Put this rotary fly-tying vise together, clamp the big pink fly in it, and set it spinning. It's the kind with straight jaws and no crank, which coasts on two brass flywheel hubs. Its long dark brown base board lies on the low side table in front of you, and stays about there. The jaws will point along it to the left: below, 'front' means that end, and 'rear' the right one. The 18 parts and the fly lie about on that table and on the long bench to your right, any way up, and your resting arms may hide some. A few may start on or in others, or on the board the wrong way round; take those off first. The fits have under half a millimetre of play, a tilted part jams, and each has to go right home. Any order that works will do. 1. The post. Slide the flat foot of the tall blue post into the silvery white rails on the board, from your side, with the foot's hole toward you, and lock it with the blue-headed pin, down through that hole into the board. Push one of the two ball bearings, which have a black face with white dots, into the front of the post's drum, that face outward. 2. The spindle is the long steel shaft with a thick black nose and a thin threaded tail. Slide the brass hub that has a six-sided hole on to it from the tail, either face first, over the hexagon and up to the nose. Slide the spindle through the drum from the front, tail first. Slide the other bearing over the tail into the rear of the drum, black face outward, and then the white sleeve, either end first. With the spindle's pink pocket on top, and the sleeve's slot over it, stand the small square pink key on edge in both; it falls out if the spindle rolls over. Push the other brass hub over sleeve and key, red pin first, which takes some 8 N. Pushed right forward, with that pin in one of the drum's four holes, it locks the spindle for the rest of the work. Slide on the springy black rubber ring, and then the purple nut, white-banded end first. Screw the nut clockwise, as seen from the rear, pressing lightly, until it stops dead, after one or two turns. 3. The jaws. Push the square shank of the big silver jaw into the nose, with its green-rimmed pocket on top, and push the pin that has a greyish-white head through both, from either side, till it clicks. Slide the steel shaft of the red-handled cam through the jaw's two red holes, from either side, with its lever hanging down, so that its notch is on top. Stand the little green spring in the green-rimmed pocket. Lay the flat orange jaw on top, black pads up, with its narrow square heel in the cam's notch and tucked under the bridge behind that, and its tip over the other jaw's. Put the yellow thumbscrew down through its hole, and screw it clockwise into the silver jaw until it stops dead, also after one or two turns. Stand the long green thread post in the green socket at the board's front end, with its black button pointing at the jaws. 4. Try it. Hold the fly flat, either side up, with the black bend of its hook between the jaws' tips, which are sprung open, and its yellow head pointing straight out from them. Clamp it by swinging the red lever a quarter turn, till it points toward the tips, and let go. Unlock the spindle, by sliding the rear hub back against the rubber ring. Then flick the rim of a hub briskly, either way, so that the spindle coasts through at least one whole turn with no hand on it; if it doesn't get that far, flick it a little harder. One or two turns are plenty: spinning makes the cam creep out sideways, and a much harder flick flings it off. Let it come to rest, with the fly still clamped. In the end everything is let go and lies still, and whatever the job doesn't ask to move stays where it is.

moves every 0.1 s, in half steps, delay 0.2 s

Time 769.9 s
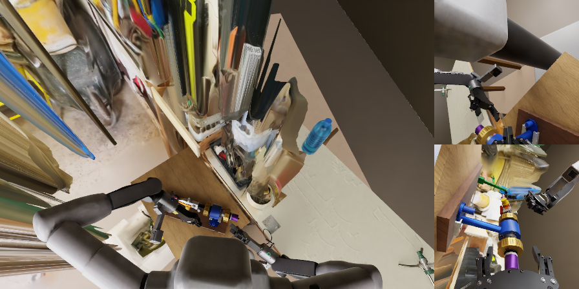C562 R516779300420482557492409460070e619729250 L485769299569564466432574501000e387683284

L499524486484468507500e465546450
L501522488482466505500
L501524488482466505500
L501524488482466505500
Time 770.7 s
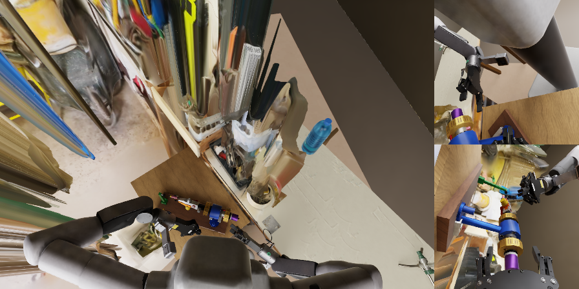C562 R516779300420482557492409460070e619729250 L485780294574565483436561454000e379692270

L500506496494488502500
L500510498492484502500
L500514494490484503500e493518476
L500514494490484503500e493518476
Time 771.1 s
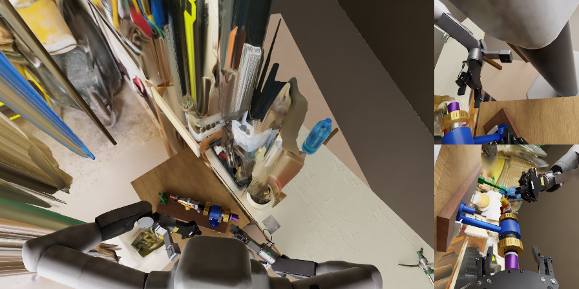C562 R516779300420482557492409460070e619729250 L485782293574566488440557444000e378695267

L500506498494488500500
hold
hold
hold
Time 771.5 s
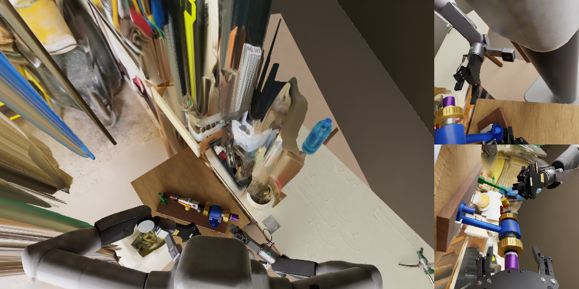C562 R516779300420482557492409460070e619729250 L485784292574566490444553437000e377697264

hold
hold
hold
hold
hold
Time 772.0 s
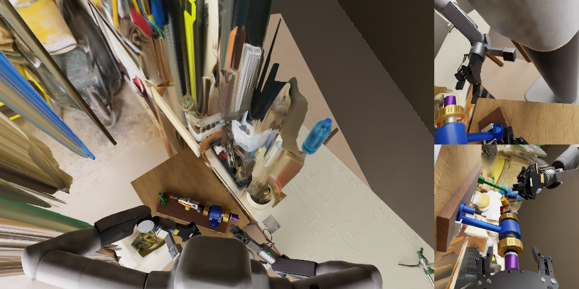C562 R516779300420482557492409460070e619729250 L485784292574566491444553436000e377697264

hold
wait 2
L516476539500498502500
L530450579
L535434602
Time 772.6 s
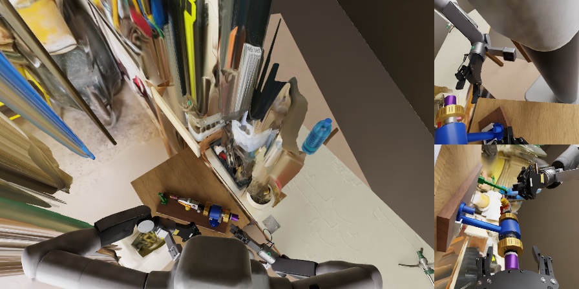C562 R516779300420482557492409460070e619729250 L485783293574566491445553435000e378697265

L531434605506502502500
L529434605
L529434605
L528434613
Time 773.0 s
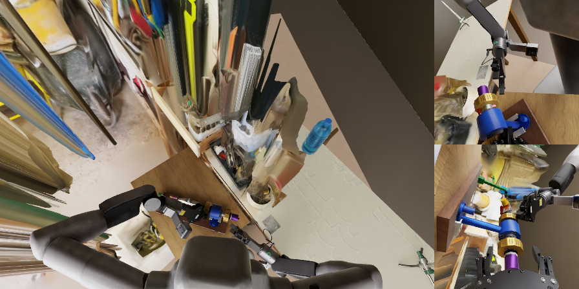C562 R516779300420482557492409460070e619729250 L492771311574566490445552435000e382694276

L529432607e539492558
L517458565e524500533
L507486524
hold
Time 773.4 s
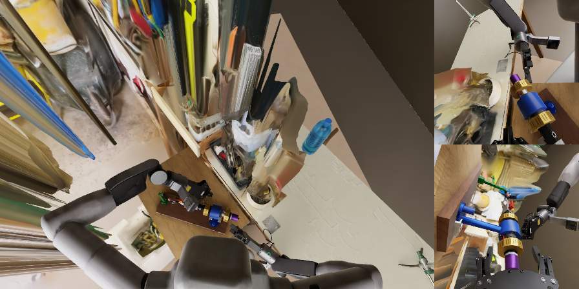C562 R516779300420482557492409460070e619729250 L497758331574567492445553436000e388691286

hold
hold
hold
hold
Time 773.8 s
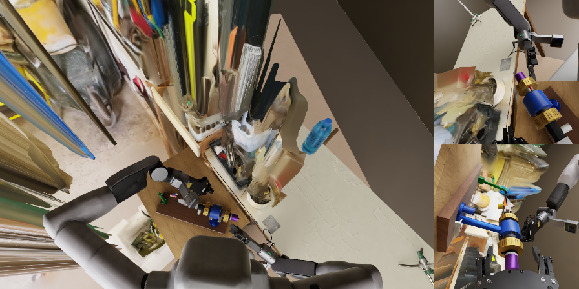C562 R516779300420482557492409460070e619729250 L498757332574567492445553436000e389692287

hold
hold
hold
hold
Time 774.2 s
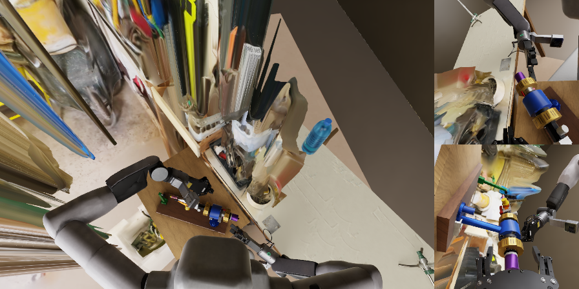C562 R516779300420482557492409460070e619729250 L498757332574567492445553436000e389692288

hold
hold
hold
hold
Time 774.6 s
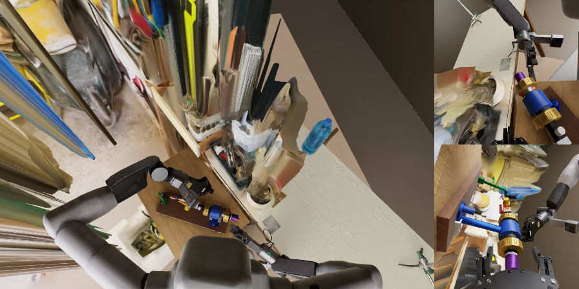C562 R516779300420482557492409460070e619729250 L498757332574567492445553436000e389692288

hold
hold
hold
hold
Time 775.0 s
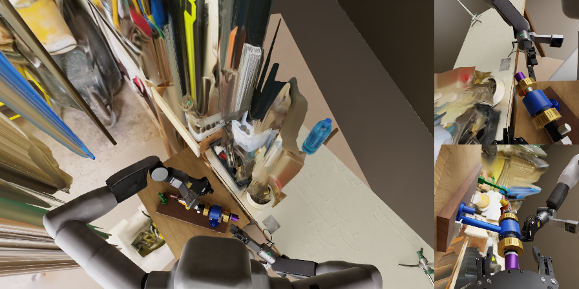C562 R516779300420482557492409460070e619729250 L498757332574567492445553436000e389692288

hold
hold
hold
hold
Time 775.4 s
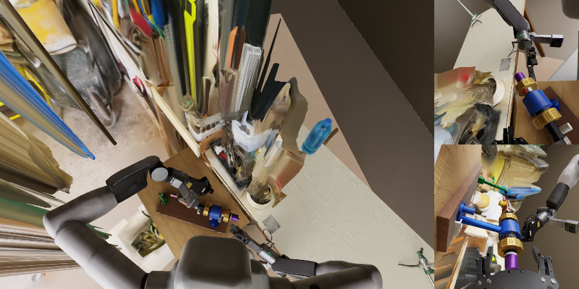C562 R516779300420482557492409460070e619729250 L498757332574567492445553436000e389692288

hold
hold
hold
hold
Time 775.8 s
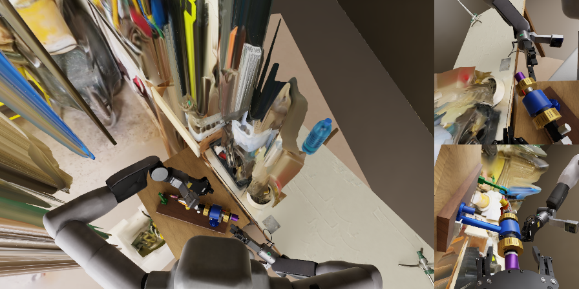C562 R516779300420482557492409460070e619729250 L498757332574567492445553436000e389692288

hold
hold
hold
hold
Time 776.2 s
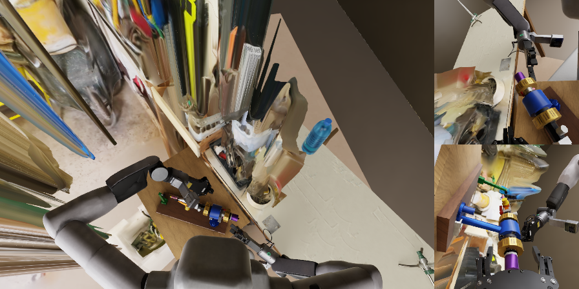C562 R516779300420482557492409460070e619729250 L498757332574567492445553436000e389692288

hold
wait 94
L491504472496496500500
L483508443492490500500
L476508429490488501500
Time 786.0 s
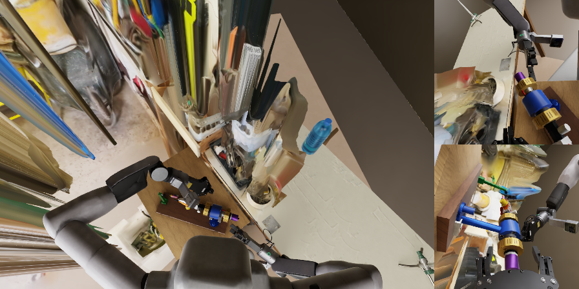C562 R516779300420482557492409460070e619729250 L498757331574567492445553436000e388692287

L486504453492494500500
L486508457494494498540
L481514443492490500540
L476520429488488501540
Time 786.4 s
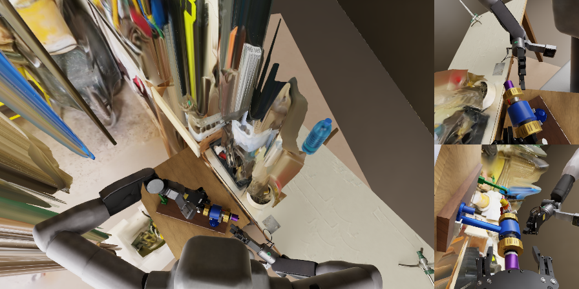C562 R516779300420482557492409460070e619729250 L494759320574567492449549430004e383693278

L486512453492492498540
L486520457492492498529
L483534449490488501515
L481542437486486501500
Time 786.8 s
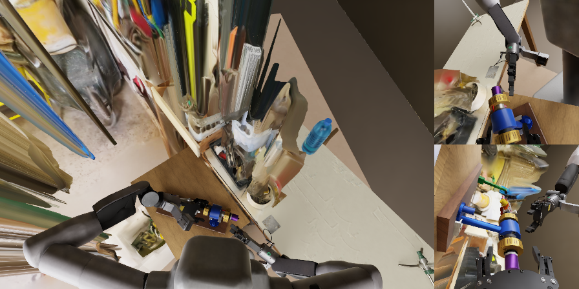C562 R516779300420482557492409460070e619729250 L491762310574566493453545424061e379694269

L490524460492492500500
L490530468492494500500
L490538468492492500500
L488542463490490501500
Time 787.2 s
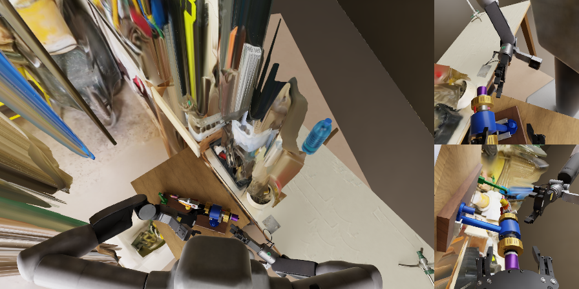C562 R516779300420482557492409460070e619729250 L488769301574566494458539418070e376695261

L490534470492492498500
L493528478494494500500
L493524486
L496522490496496500500
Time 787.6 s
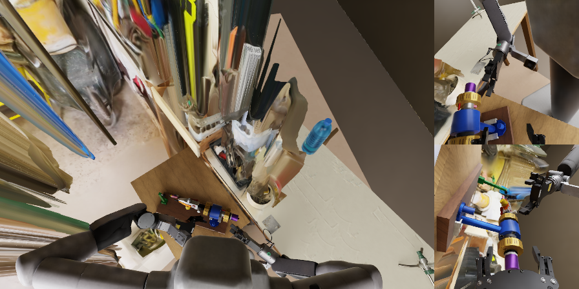C562 R516779300420482557492409460070e619729250 L486776295575566495463535414070e376696258

L496518492
L498516492
L498514492498498500500
L498514492
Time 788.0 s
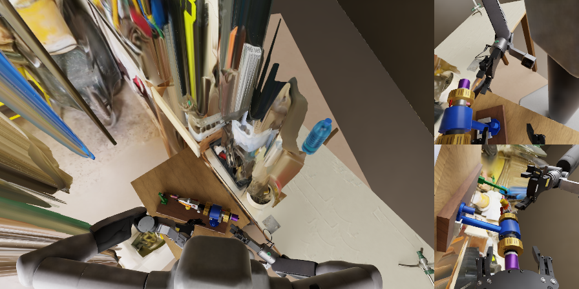C562 R516779300420482557492409460070e619729250 L485780293575566495465533413070e376697258

L498514494498498500500
L498510496
L498504498
hold
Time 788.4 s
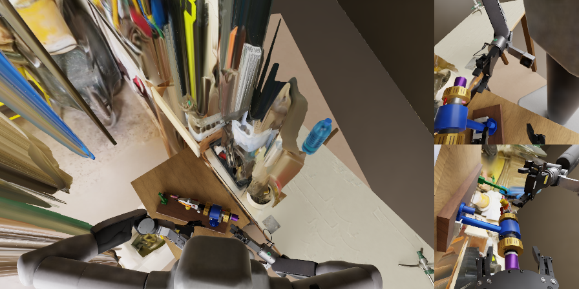C562 R516779300420482557492409460070e619729250 L485782292575566495466532412070e376697259

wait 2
L512474541516498495500
L524446583532498490500
L531428603541498486460
L531430603541500486460
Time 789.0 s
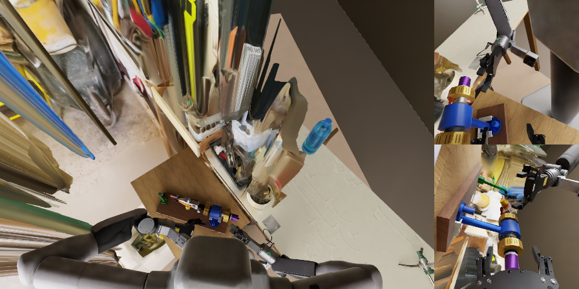C562 R516779300420482557492409460070e619729250 L486780297576565500467538414070e376697259

L529430605539498488460
L527430607540498490462
L531430603539500488474
L531430603541500488490
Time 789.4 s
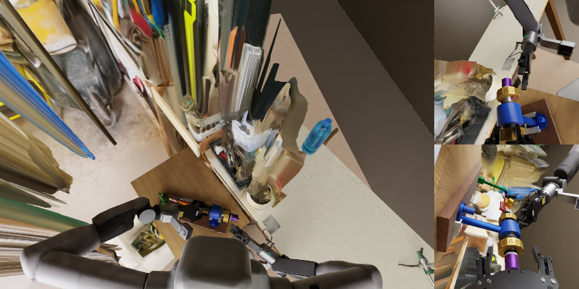C562 R516779300420482557492409460070e619729250 L493766317582554518473564428018e377697264

L519458559524500493500e509508522
L505486518506500498500e502510504
hold
hold
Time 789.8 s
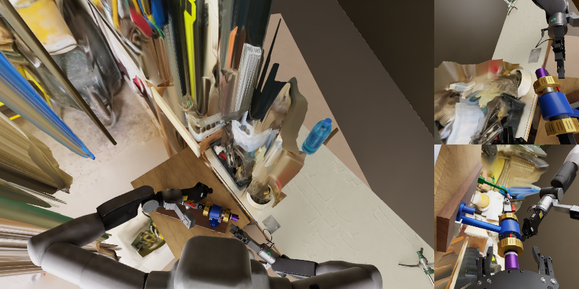C562 R516779300420482557492409460070e619729250 L497755333585544528478579443000e379697271

hold
hold
hold
hold
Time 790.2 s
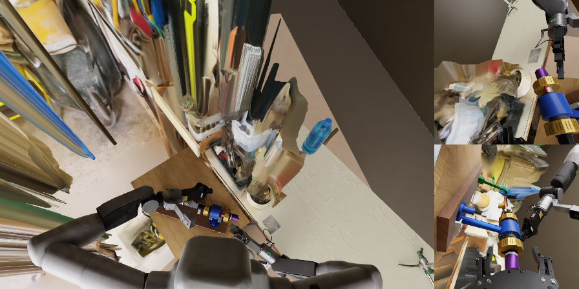C562 R516779300420482557492409460070e619729250 L497755333585544528478579443000e379697270

hold
hold
hold
hold
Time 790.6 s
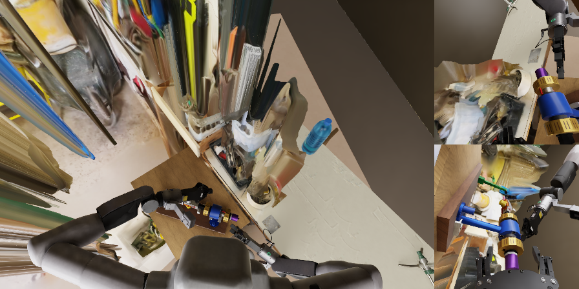C562 R516779300420482557492409460070e619729250 L497755333585544528478579443000e379697270

hold
hold
hold
hold
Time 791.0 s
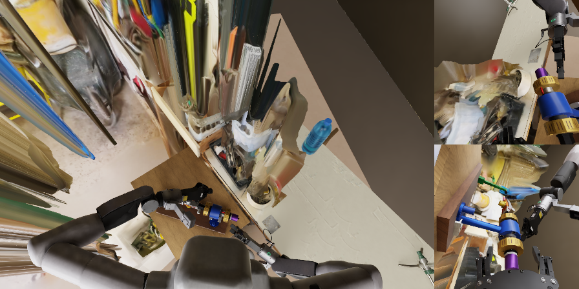C562 R516779300420482557492409460070e619729250 L497755333585544528478579443000e379697270

hold
hold
hold
hold
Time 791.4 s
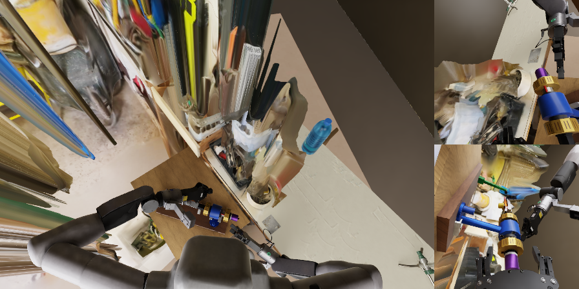C562 R516779300420482557492409460070e619729250 L497755333585544528478579443000e379697270

hold
hold
hold
hold
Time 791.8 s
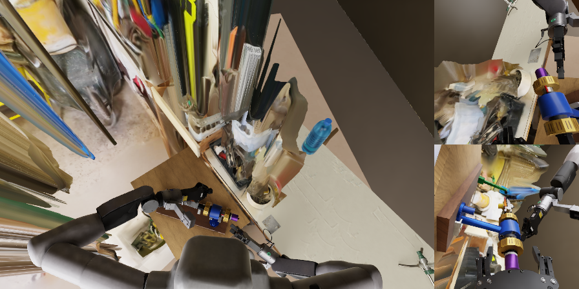C562 R516779300420482557492409460070e619729250 L497755333585544528478579443000e379697270

hold
hold
hold
hold
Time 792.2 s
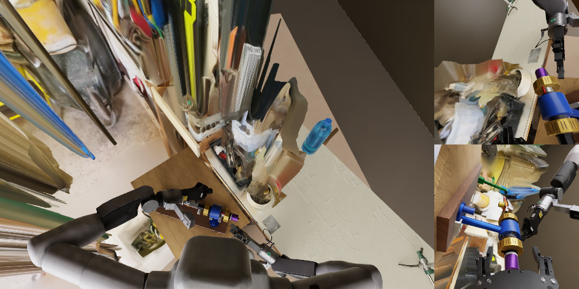C562 R516779300420482557492409460070e619729250 L497755333585544528478579443000e379697270

hold
hold
hold
hold
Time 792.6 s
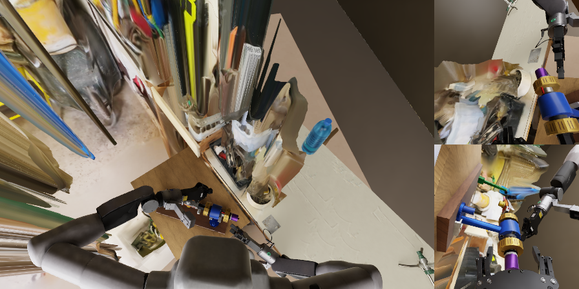C562 R516779300420482557492409460070e619729250 L497755333585544528478579443000e379697270

hold
hold
hold
hold
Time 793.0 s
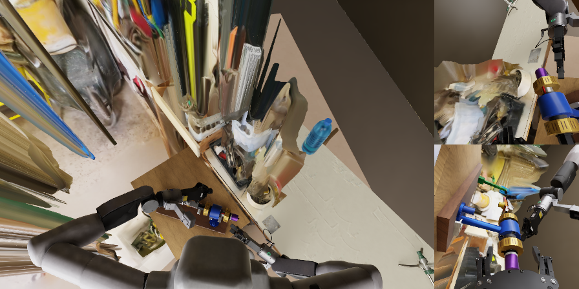C562 R516779300420482557492409460070e619729250 L497755333585544528478579443000e379697270

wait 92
L493508472496500502500
L485516445490502504500
L482520429488502505500
L482522431488502505500
L484528431486502505500
L484530431486502505500
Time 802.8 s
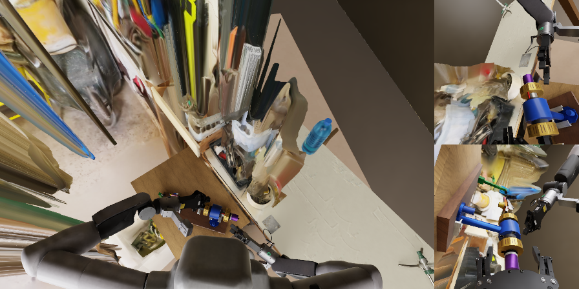C562 R516779300420482557492409460070e619729250 L494758323584548525475575439000e377697263

L490518452490502503500
L490524456490500503500
L487538449490502504500
L487546439486502507500
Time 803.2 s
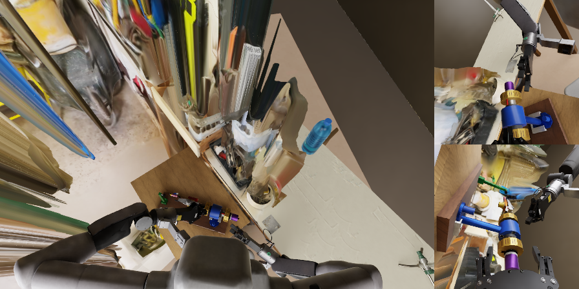C562 R516779300420482557492409460070e619729250 L491763312583552520472569433000e375696256

L492528458490500503500
L494534466490502503500
L492544464490502503500
L492546464490502504500
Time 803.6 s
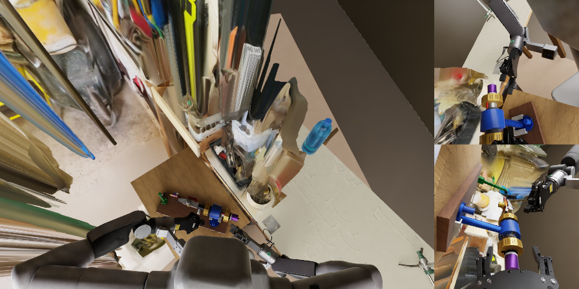C562 R516779300420482557492409460070e619729250 L489770303581556516470564429000e375696253

L494536470492502502500
L497530478494500502500
L497526484494500502500
L499522486
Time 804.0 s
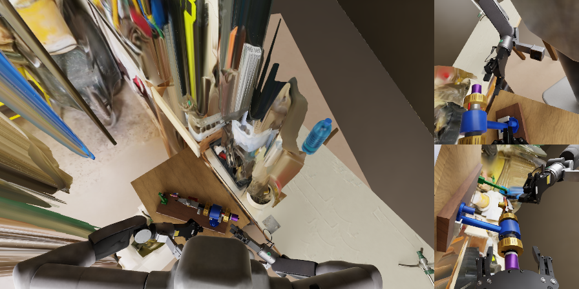C562 R516779300420482557492409460070e619729250 L487778297580559512468559426000e375697253

L499518490496502500500
L499516490
L500516492
L499516490498500502500
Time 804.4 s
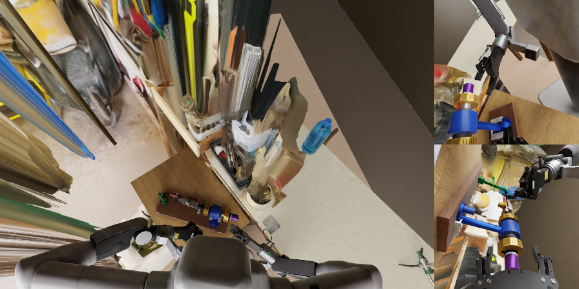C562 R516779300420482557492409460070e619729250 L486782295580560510467557425000e375698255

L499514490
L502508494
L502504496
hold
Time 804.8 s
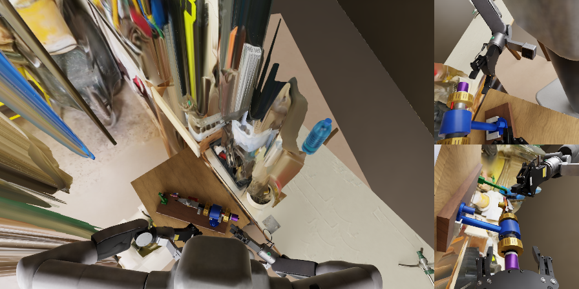C562 R516779300420482557492409460070e619729250 L486785293579561509466556424000e376698256

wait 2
L514474539498500500500
L526448581
L534428608
L531428607
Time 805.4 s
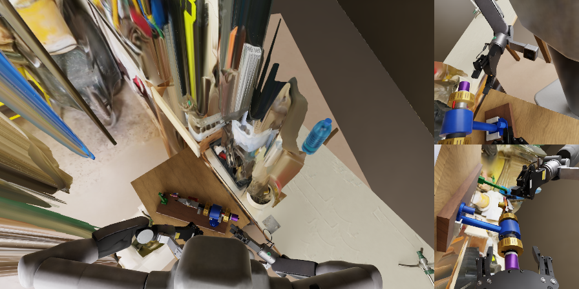C562 R516779300420482557492409460070e619729250 L488782297579561508467553422000e376698259

L531428607
L532426609
L528426619506498500500
L526432613
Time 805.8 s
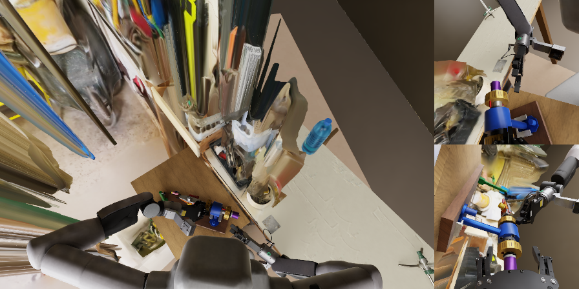C562 R516779300420482557492409460070e619729250 L494769316579560506466553422000e379698270

L519456565e520504537
L509482524e506510510
hold
hold
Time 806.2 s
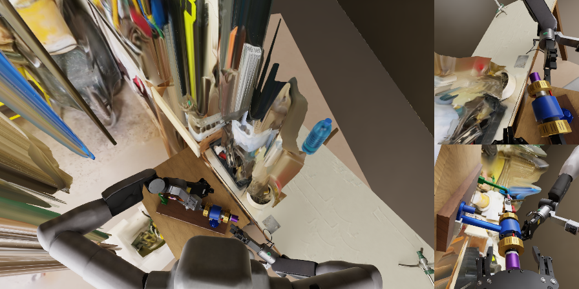C562 R516779300420482557492409460070e619729250 L498758333579560508466555423000e384696280

hold
hold
hold
hold
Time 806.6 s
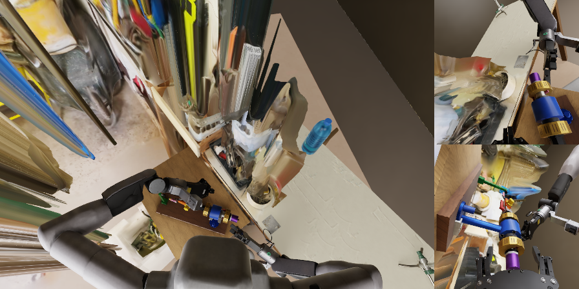C562 R516779300420482557492409460070e619729250 L499758333579560508466555423000e384697280

hold
hold
hold
hold
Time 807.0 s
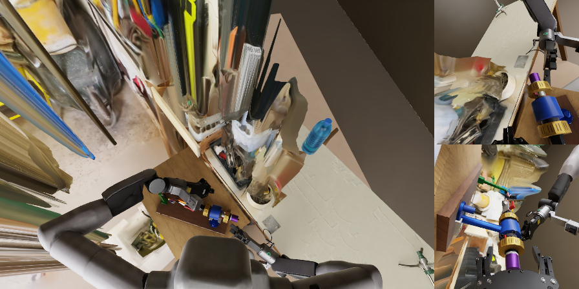C562 R516779300420482557492409460070e619729250 L499758333579560508466555423000e384697280

hold
hold
hold
hold
